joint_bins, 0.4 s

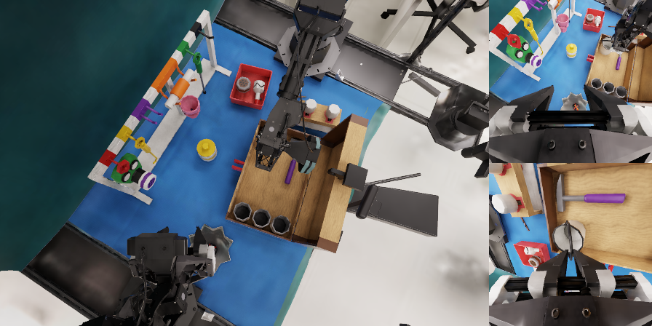R joints 9 25 -8 0 92 -94, -57 -70 115, 6 -32 -95, -19 93 -33, 8. L joints -43 -48 41 41 79 -72, -1 254 282, 35 -61 -71, -86 -51 1, 59. Camera -118 201 891, 12 -22 -97, -87 -49 0

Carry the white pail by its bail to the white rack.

127 101 163 129 92 127 32 128 128 128 128 128 128 224
